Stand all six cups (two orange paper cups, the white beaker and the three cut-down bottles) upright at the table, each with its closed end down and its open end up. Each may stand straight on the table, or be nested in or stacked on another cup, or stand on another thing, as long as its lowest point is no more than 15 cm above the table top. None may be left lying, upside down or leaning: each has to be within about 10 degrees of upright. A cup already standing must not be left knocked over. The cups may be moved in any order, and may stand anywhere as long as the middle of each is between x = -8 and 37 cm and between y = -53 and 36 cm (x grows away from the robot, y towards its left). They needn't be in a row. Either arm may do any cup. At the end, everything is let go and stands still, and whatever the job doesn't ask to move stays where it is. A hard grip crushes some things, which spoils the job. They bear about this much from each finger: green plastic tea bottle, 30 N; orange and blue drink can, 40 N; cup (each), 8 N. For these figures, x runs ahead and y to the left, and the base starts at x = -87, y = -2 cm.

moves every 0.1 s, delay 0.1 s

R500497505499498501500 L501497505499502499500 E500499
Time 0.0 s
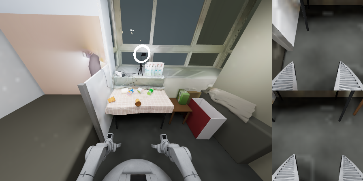C530 R558714351496587549600503503119e553609234 L450714352500586550600499500119e438609234 E500530

R499494510499497502500 L501494510499503498500
R499491515499496502500 L501491514499504498500
R499492515499496502500 L501492515498504498500
R499492515499496502500 L502492515498504498500
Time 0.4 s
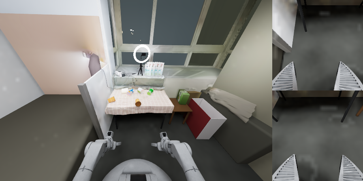C530 R557712355492588547600505507119e556610238 L450712355504587549600497496119e435609238 E500530

R498492514498496502500 L502491515499504498500
R499491514498496501500 L502491514499504498500
R499492513499496501500 L501492513499504498500
R497481526497491504500 L503481526497509497500
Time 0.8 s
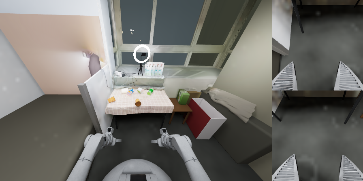C530 R557710360488589545599507512119e561610247 L450709361509588547599494491119e430607246 E500530

R497470539495485506500 L504470538495515495500
R505458548496483504500 L498458546495517495500
R508454545496483503500 L493455543495517497500
R508450538496483502500 L492451536496517498500
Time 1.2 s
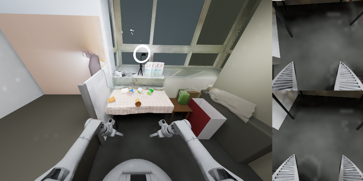C530 R553699371472590533593517532119e573606265 L455698372526590535594484471119e419599266 E500530

R511447534497483502500 L490447532497517498500
R511443525497483501500 L490443523497517499500
R512439521498482500500 L490439518497517500500
R511436512498483499500 L491437509497517501500
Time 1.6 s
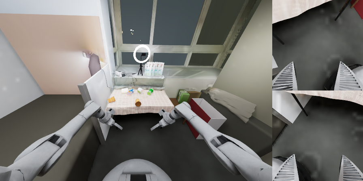C530 R553681379462591517581523554119e588594286 L455680379537591520583478448119e408579287 E500530

R511434506498484499500 L491435504497516501500
R509436496497485498500 L492437496497515502500
R510437492498486497500 L491438492498514503500
R509440486498487497500e531453514 L492441484498513503500e484446509
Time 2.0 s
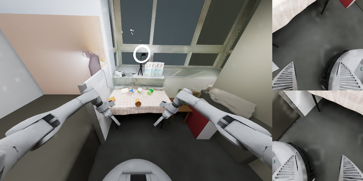C530 R554658376461592502566527570119e599578297 L454658375539592504568474432119e402560297 E500530

R508443482497488496500e530451511 L492443480497512503500e485445506
R511441483498490496500 L490442481498510504500
R507441479498490497500 L494443478497509504500
R507447473497491496500 L494448472497509504500
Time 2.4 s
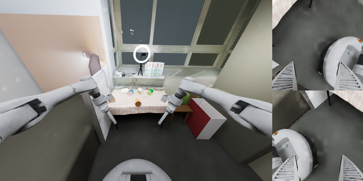C530 R556638365466593489554529579119e609561301 L453638363534593491557471423119e397540299 E500530

R507444475498492496500 L494443475498508503500
R506443475499493496500 L495445473498507503500
R506444474499493496500 L496445473498507504500
R503463488500496498500 L498463487500504502500
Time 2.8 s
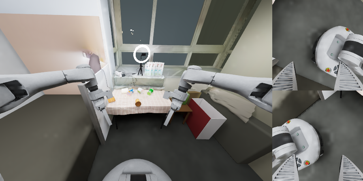C530 R559621350473594478546533583119e617542301 L451621348528594479549467419119e395521298 E500530

R500479505 L500479505503501500500
R499495502 L500496502
hold
hold
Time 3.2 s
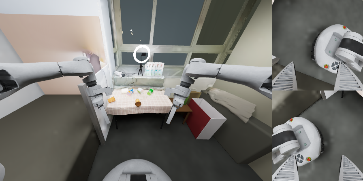C530 R560614349475594479545531584119e618534301 L451614347526594480548469418119e395513297 E500530

B505500501
B510499501
B515499500
B519499500
B521498500
B521498500
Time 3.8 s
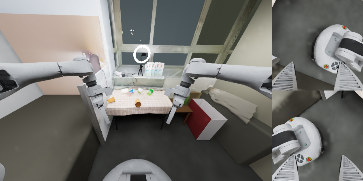C530 R559615345474594479545531584119e617535297 L450615345526594479547469417119e393514295 E500530

B521498500
B521497500
B522497500
B522497500
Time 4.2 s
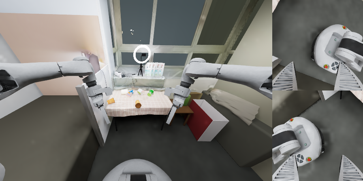C530 R558613347474594479545531583119e616534299 L450613347526594479546469417119e393512297 E500530

B522497500
B522497500
B522497500
B521497500
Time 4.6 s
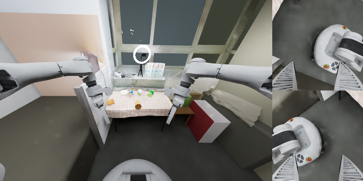C530 R561618344475594479545531584119e620538295 L453618342526594479547469417119e397516292 E500530

B521497500
B521497500
B522497500
B522497500
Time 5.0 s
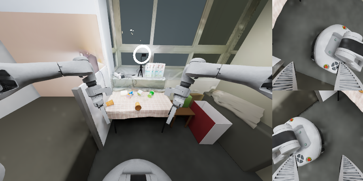C530 R557617350475594479545531584119e615537301 L448617349526594479547469417119e392515299 E500530

B522497500
B522497500
B522497500
B521497500
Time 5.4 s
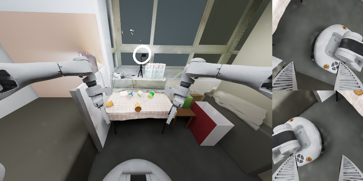C530 R563614346475594478544531584119e622534298 L454614345526594480547469418119e398513294 E500530

B521497500
B521497500
B522497500
B522497500
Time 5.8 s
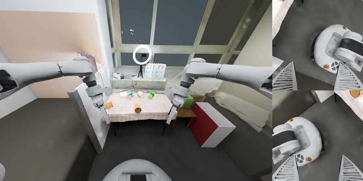C531 R560613344475594479545531584119e618533296 L451613343526594479547469417119e395511293 E500530

B522497500
B522497500
B522497500
B522497500
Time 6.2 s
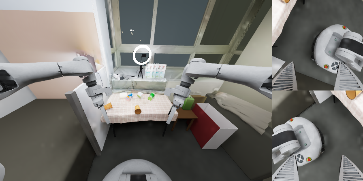C530 R563616346475594478544531584119e621536298 L454616344526594480548469418119e398514293 E500530

B521497500
B521497500
B521497500
B521497500
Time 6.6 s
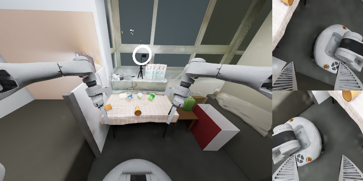C530 R559616346474594479546531583119e617536297 L451616346526594479546469417119e394514296 E500530

B522497500
B522497500
B522497500
B522497500
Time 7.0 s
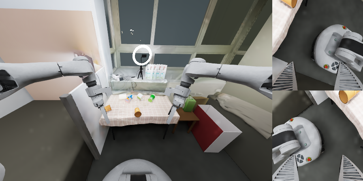C530 R561615349475594479545531584119e619536300 L452615347526594479547469417119e396514297 E500530

B522497500
B522497500
B522497500
B521497501
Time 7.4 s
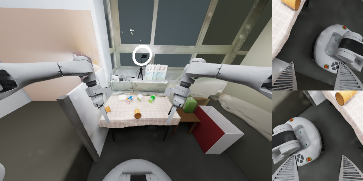C531 R556615342474594479545531584119e614535293 L447615341526594479547469417119e391514291 E500530

B521497500
B521497500
B521497500
B522497500
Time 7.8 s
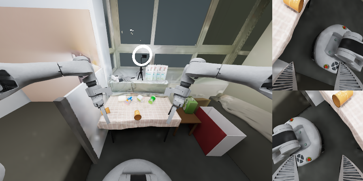C530 R558614346475594479545531584119e616534298 L449614345526594479547469417119e393512295 E500530

B522496500
B522496500
B522497500
B522497500
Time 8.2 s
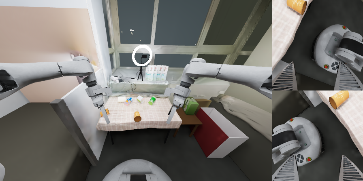C531 R559615345474594479545531584119e617535296 L450615344526594479546469417119e393514294 E500530

B522497500
B522497500
B521497500
B521497500
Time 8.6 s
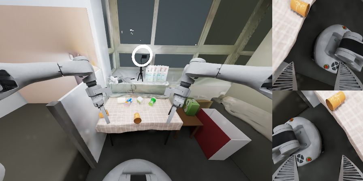C531 R560614345475594478544531584119e618534297 L451614343526594480547469418119e395513292 E500530

B521497500
B521497500
B522497500
B522497500
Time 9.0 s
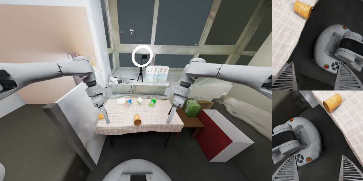C530 R559615347475594479545531584119e618535299 L451615346526594479547469417119e394513296 E500530

B522497500
B522497500
B522497500
B522497500
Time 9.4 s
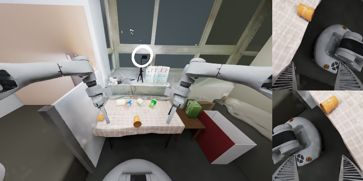C530 R555614350475594479545531584119e614535302 L447614349526594479547469417119e390513299 E500530

B521497501
B521497500
B521497500
B522497500
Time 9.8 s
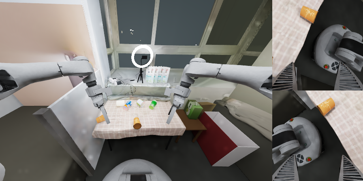C530 R561615341474594479545531584119e619535293 L453615341526594479546469417119e396513291 E500530

B522497500
B522497500
B522497500
B522497500
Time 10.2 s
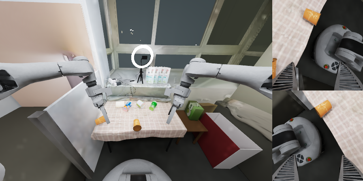C530 R561614348475594478544531584119e620534300 L453614345526594480548469418119e397513294 E500530

B521497500
B521497500
B521497500
B521497500
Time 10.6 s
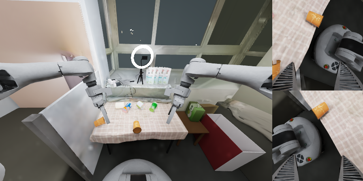C531 R561614346475594479545531584119e619534298 L452614345526594479547469417119e396512295 E500530

B522497500
B522496500
B522496500
B522496500
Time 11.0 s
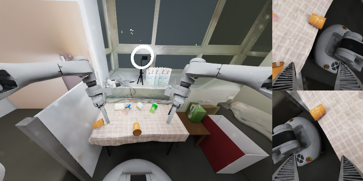C530 R560614346475594478544531584119e618534298 L451614344526594480548469418119e395513293 E500530

B522497500
B522497500
B522497500
B522497500
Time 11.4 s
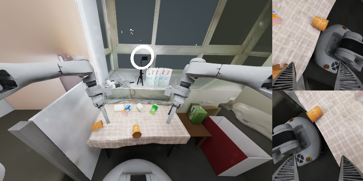C530 R558616343475594478545531584119e616536295 L449616342526594479547469417119e393514292 E500530

B521497500
B521497500
B521497500
B521497500
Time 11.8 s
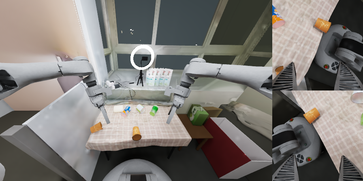C531 R559614347475594479545531584119e617534299 L451614346526594479547469417119e394512296 E500530

B522497500
B522497501
B522497500
B522497500
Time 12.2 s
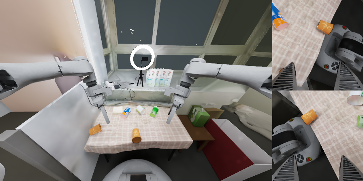C530 R559615346475594479545531584119e617535297 L450615345526594479547469417119e394513295 E500530

B522497500
B522497500
B521497500
B521497500
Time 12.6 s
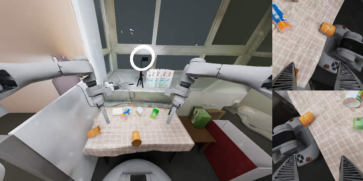C530 R560613346475594478544531584119e618533298 L451613345526594480547469418119e395512294 E500530

B516497500
B512498500
B507498500
hold
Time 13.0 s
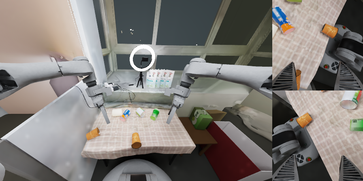C530 R559614346474594479545531584119e617534297 L451614345526594479546469417119e394513295 E500530

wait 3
B506500501
B511501501
B515503502
B518504502
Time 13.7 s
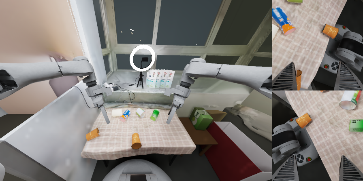C530 R559614346474594479545531584119e617534297 L451614345526594479547469417119e394513296 E500530

B519506502
B520507503
B520508503
B520508503
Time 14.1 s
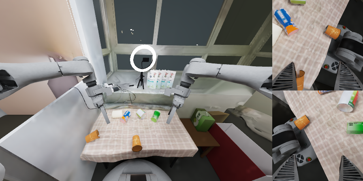C530 R557614346475594479545531584119e616535298 L449614345526594479547469417119e392513295 E500530

B520508503
B520508502
B520508502
B520508502
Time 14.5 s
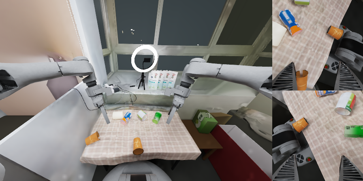C531 R562617343474594479545531583119e620537295 L453617343526594479546469417119e396515293 E500530

B520509503
B520509503
B520509502
B520508502
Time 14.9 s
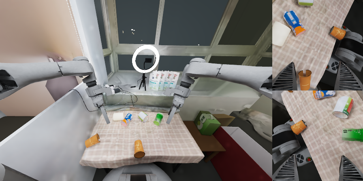C530 R558609347475594479545531584119e616529298 L449609346526594479547469417119e393508296 E500530

B520508502
B520508503
B520508503
B520508503
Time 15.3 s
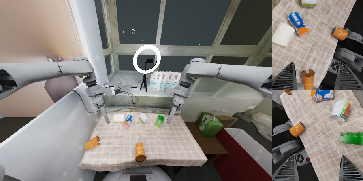C531 R559614346475594478543531585119e618534299 L450614343526594480548469418119e395512292 E500530

B520508502
B520508502
B520508502
B520509502
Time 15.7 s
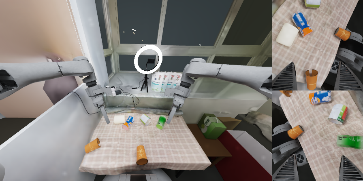C531 R560616349475594479545531584119e618536300 L452616348526594479547469417119e395515298 E500530

B520509503
B520509503
B520508503
B515507502
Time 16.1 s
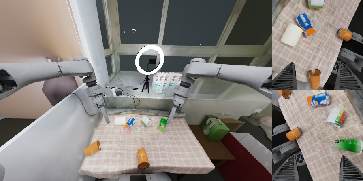C531 R559616346474594479545531584119e618536297 L451616346526594479547469417119e394515296 E500530

B511505501
B506503501
hold
hold
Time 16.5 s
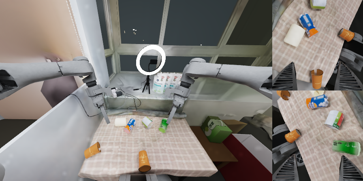C530 R559613345475594478545531584119e618533297 L451613344526594480547469417119e395512293 E500530

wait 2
R500503500501497498500e498500502
R498512501504489494500e494499507
R493523502508477489500e488498513
R486530504511466486500e482497519
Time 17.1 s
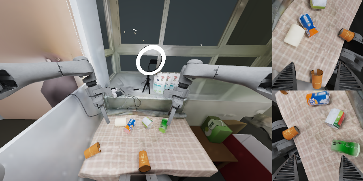C530 R560617345483596480537526589119e616533299 L451613344526594480547469417119e395512293 E500530

R475532504514456485500e477495523
R463531503516448486500e472493525
R449529496516442488500e468492526
R438527483514438491500e465490525
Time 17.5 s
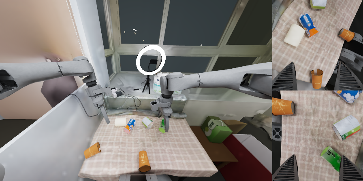C530 R550630346511599499478504598119e607531307 L451613344526594480547469417119e395512293 E500530

R431526464510436494500e464489523
R433523445507438496500e464489520
R443521429503442498500e466489517
R457518420499449500500e470489513
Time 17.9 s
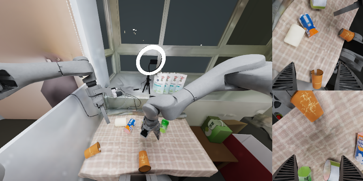C530 R525641330509597523411497546119e594527315 L451613344526594480547469417119e395512293 E500530

R471514423496458501500e475489510
R484509437496469501500e480492507
R492504461498481500500e487495504
R496501483499492500500e493498502
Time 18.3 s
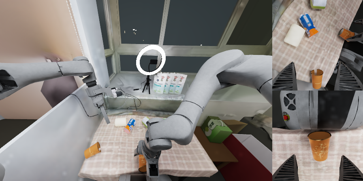C530 R516646303496598521400497496119e586524318 L451613344526594480547469417119e395512293 E500530

R499500496
hold
hold
hold
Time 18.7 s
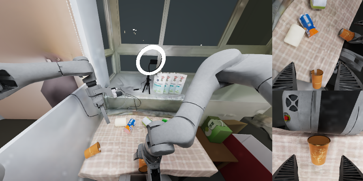C530 R515646300495598520400497491119e584523319 L451613344526594480547469417119e395512293 E500530

hold
R500505499500500500485
R500509499500500500485
R498510500500501501494
R498510500
R498509499
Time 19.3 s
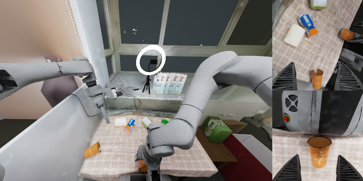C530 R516649300495598520400497491102e584525319 L451613344526594480547469417119e395512293 E500530

R498506500
R497506500
R497507500e493503502
R498507500
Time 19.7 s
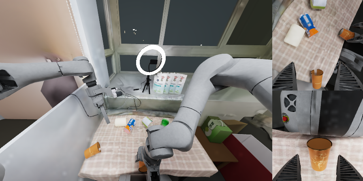C530 R515652300495598520400497492102e583527319 L451613344526594480547469417119e395512293 E500530

R499506500
R499506500
R499506500
R498505500
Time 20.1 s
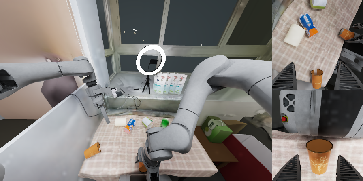C530 R516654299495598520400497492102e581528320 L451613344526594480547469417119e395512293 E500530

R498504500
R498504500
R498504501
R498503501
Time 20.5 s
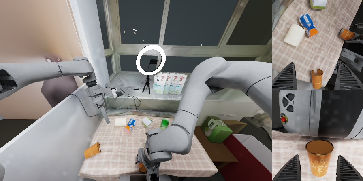C530 R516656299495598520400497492102e580529320 L451613344526594480547469417119e395512293 E500530

R498502501500500500477
R498503500500500500477
R498503499500500500489
R498503499
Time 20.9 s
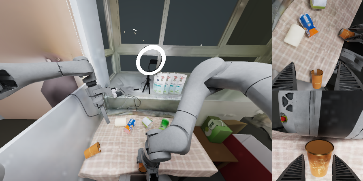C530 R515657299496598520400497492077e580529320 L451613344526594480547469417119e395512293 E500530

R498503500
R499504500
R499504500
R498503501
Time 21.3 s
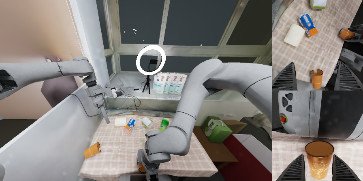C530 R515658299496598520400498492077e579530320 L451613344526594480547469417119e395512293 E500530

R498503501
R498502501
R498501500
R498500501
